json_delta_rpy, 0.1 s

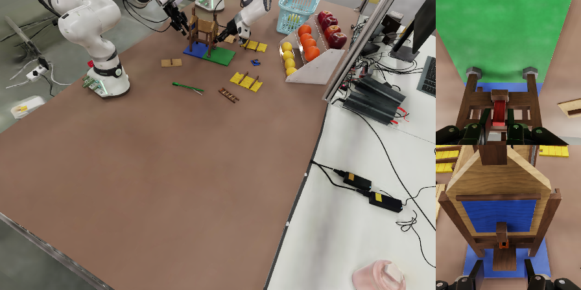R 94 -12 100, 64 8 -77, 12 -99 0, 48. L 290 10 102, -68 -8 -73, 11 -99 0, 23. Camera 861 -1141 862, -23 53 -82, 88 47 6

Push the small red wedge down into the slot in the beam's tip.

{"left": {"position": {"x": -0.4, "y": 0.3, "z": 0.2}}}
